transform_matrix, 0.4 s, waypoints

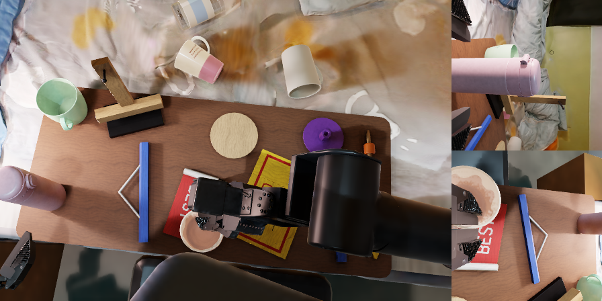R 237 74 180, 2 56 -83, 100 -3 0, 5. L 181 445 183, 96 -26 -13, -26 -97 0, 82. Camera 164 24 925, 26 3 -97, 10 -99 0
right matrix: 0.026 0.999 0.022 0.237 0.827 -0.034 0.561 0.074 0.561 0.004 -0.828 0.180; gripper: 0.005
left matrix: 0.121 -0.262 0.958 0.181 -0.031 -0.965 -0.260 0.445 0.992 0.002 -0.125 0.183; gripper: 0.082

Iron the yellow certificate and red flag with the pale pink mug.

right matrix: 0.025 0.999 0.022 0.237 0.827 -0.034 0.562 0.090 0.562 0.004 -0.827 0.167; gripper: 0.000
